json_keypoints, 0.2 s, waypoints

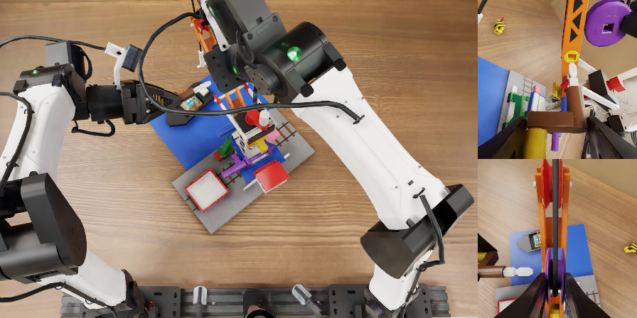R 396 46 309, 53 31 -79, 50 -87 0, 15. L 361 151 231, 20 -94 -29, -54 -35 76, 45. Camera 29 21 890, 31 1 -95, -1 -100 -1
{"right": {"points": [332.2, 8.4, 403.6, 387.4, 61.3, 309.5, 405.1, 30.6, 309.3]}, "left": {"points": [337.2, 262.9, 265.4, 344.0, 139.1, 255.5, 379.0, 162.1, 205.8]}}

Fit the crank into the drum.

{"right": {"points": [330.5, 10.0, 404.3, 389.0, 57.3, 310.3, 399.2, 40.1, 310.1]}, "left": {"points": [337.2, 262.9, 265.3, 356.1, 147.1, 238.3, 366.9, 154.2, 223.0]}}
